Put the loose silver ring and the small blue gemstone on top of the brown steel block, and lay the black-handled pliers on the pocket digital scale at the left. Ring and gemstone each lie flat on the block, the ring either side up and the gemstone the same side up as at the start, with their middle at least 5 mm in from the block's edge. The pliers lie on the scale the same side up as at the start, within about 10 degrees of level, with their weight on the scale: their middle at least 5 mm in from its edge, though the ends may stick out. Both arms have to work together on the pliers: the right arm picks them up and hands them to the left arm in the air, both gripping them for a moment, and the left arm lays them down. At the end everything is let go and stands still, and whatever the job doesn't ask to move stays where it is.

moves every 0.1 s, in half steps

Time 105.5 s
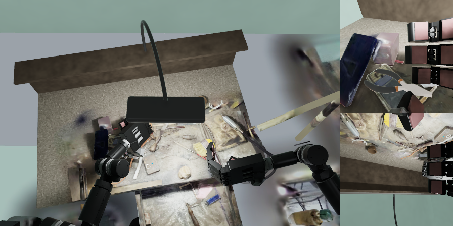C564 R557799347458591498416461537062e665768276 L451845388524597500511497401015e417782266

L496504502
L496504502
L498504503
L498504503
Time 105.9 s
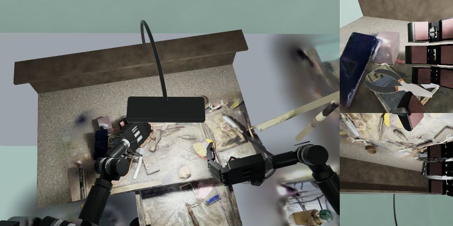C564 R557799347458591498416461537062e665768276 L450846389524597500511497401015e417782267

L497504501
L497504501
L498504503
L498504503
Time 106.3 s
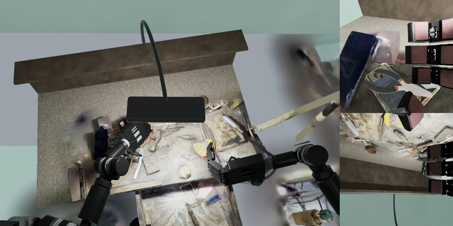C564 R557799347458591498416461537062e665768276 L450847389524597500511497401015e417782267

L497504501
L497504501
L498504503
L498502503
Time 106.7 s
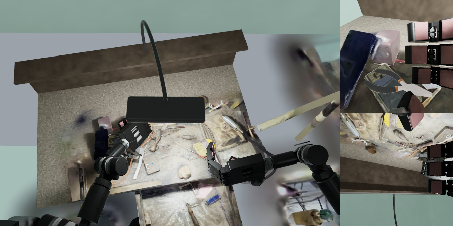C564 R557799347458591498416461537062e665768276 L449847390524597500511497401015e416782268

L499502502
hold
hold
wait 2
L498504499
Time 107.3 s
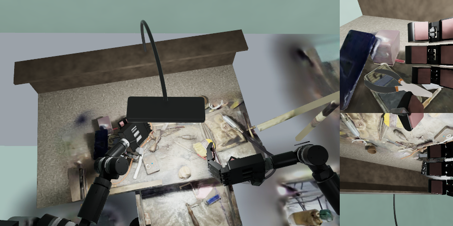C564 R557799347458591498416461537062e665768276 L449848390524597500511497401015e416782268

L500508500
L500510500
L499508502
L499508502
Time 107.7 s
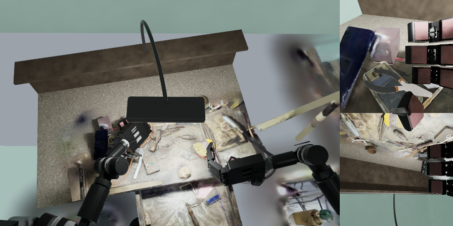C564 R557799347458591498416461537062e665768276 L449850390524597500511497401015e415782269

L500504500
L500504500
L500504500
L500504500
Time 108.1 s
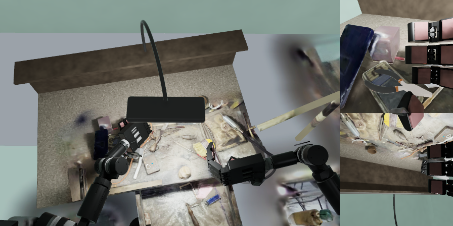C564 R557799347458591498416461537062e665768276 L449851390524597500511497401015e415782269

L500506500
L500506500
L499504502
L499504502
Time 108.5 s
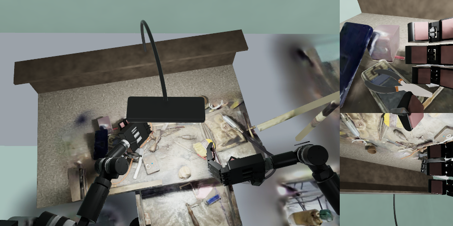C564 R557799347458591498416461537062e665768276 L449852390524597500511497401015e414782270

L500504500
L500504500
L500504500
L500506500
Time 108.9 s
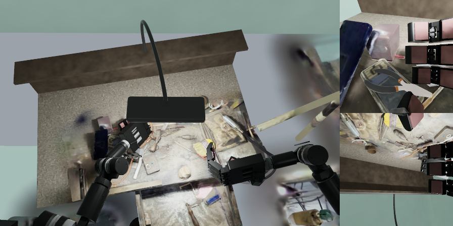C564 R557799347458591498416461537062e665768276 L449852390524597500511497401015e414782270

L500506500
L498504499
hold
hold
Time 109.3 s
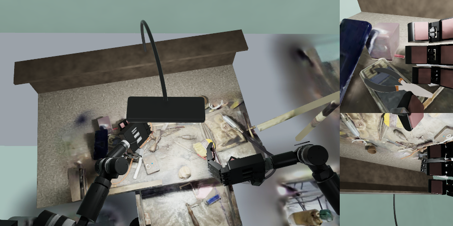C564 R557799347458591498416461537062e665768276 L449853391524597500511497401015e414782270

hold
hold
L500502500500500500510
L500502500500500500510
hold
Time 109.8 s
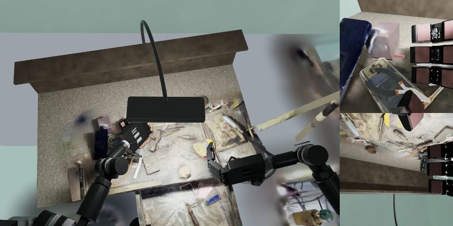C564 R557799347458591498416461537062e665768276 L449853390524597500511497401024e413782270

hold
hold
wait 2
L500500500500500500513
L500500500500500500513
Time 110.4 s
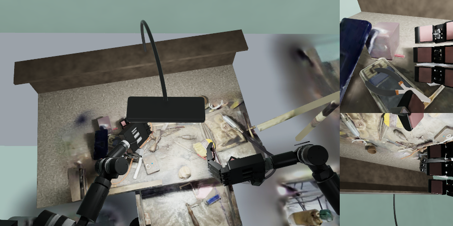C564 R557799347458591498416461537062e665768276 L449853390524597500511497401035e413782270

hold
hold
hold
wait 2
L500500496500500500507
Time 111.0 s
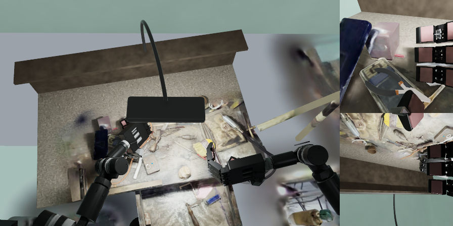C564 R557799347458591498416461537062e665768276 L449853390524597500511497401039e414782270

L501500494500500500507
L501488494
L502476497
L501486498
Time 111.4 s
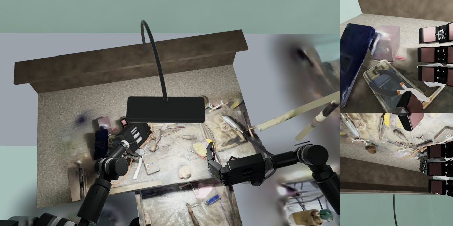C564 R557799347458591498416461537062e665768276 L449851389524597500511497401043e415782268

L501484498
L503476499
L503472499
L501472498
